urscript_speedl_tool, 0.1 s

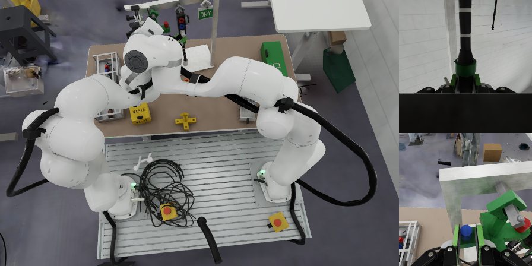R -224 726 715, -11 50 86, 99 0 12, 25. L -87 818 758, 74 -21 63, -65 0 76, 26. Camera 1127, -1 94 34, 100 1 0

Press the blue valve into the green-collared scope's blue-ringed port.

speedl(in_tool([-0.001, -0.002, -0.004, 0.00, 0.00, 0.00]), a=5) # right
rq_move(255) # right
speedl(in_tool([0.000, 0.000, 0.000, 0.00, 0.00, 0.00]), a=5) # left
rq_move(255) # left
